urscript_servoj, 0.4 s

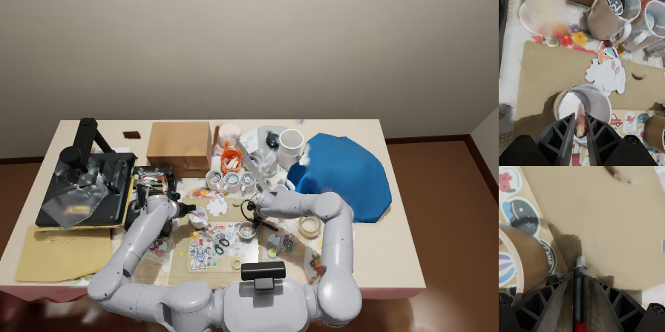R joints -6 -75 -40 -74 95 36 1, 431 -12 14, 10 19 -98, 87 -50 -1, 27. L joints 49 -20 -34 -94 -116 51 24, 441 290 130, 31 -29 -90, 0 -95 31, 10. Camera -90 34 1391, 52 -2 -86, -5 -100 -1
servoj([-0.1034, -1.3084, -0.6999, -1.2993, 1.6618, 0.6334, 0.0256]) # right
rq_move(172) # right
servoj([0.8560, -0.3435, -0.5905, -1.6417, -2.0194, 0.8929, 0.4209]) # left
rq_move(224) # left

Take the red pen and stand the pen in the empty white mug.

servoj([-0.1045, -1.3071, -0.7015, -1.2981, 1.6582, 0.6324, 0.0271]) # right
rq_move(173) # right
servoj([0.8592, -0.3457, -0.5897, -1.6431, -2.0198, 0.8898, 0.4206]) # left
rq_move(255) # left
